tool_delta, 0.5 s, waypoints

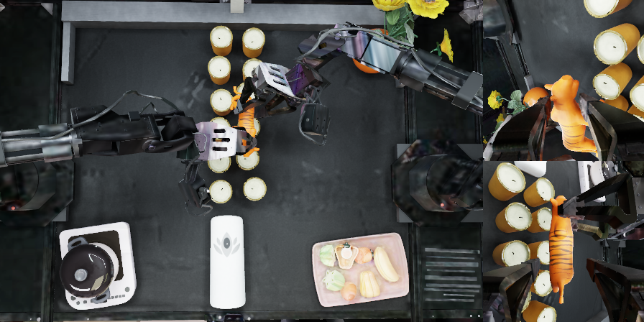R 35 680 142, -65 64 -42, -70 -71 1, 54. L 22 682 82, 72 70 1, -69 71 10, 28. Camera 856, 3 100 7, 100 -3 0

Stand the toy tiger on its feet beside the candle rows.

R500490514501502501501 L499500501500500500472
